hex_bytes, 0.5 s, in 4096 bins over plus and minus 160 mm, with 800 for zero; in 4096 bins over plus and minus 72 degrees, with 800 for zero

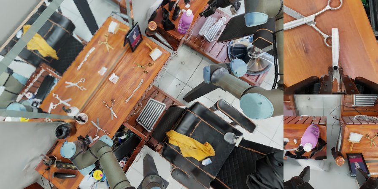R 341 791 624, -40 88 26, -58 -2 -82, 87. L -378 1185 -124, 0 100 0, 52 0 -85, 12. Camera 1221, 0 98 19, 100 0 0

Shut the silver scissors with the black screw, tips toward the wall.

8008008008008008000077DC7F580B802803236FFD
